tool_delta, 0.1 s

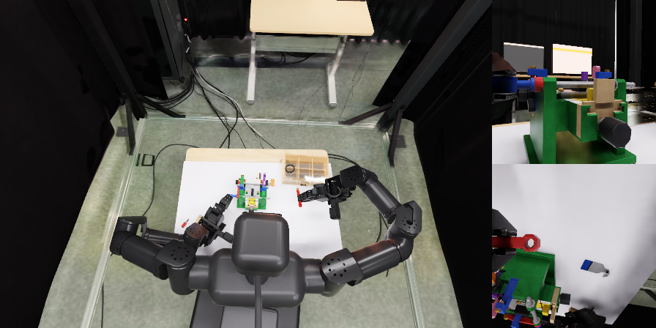R 271 1216 448, -74 68 -1, -67 -73 -10, 11. L -71 1222 453, 55 0 83, 0 100 0, 18. Camera 1337, 1 89 46, 100 -1 0

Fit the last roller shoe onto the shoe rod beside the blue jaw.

R488518526483499502489 L500500500500500500482
